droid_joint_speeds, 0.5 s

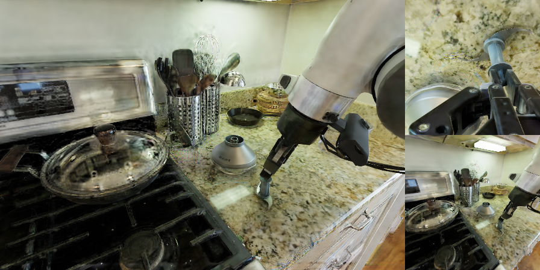R joints 15 4 9 -155 -6 178 4, 441 206 77, 28 13 -95, -43 90 0, 13. Camera 193 502 355, 79 -41 -46, -47 -88 0

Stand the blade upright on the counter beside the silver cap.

[-0.02, 0.00, 0.02, 0.00, 0.00, 0.00, 0.00, 1.00]
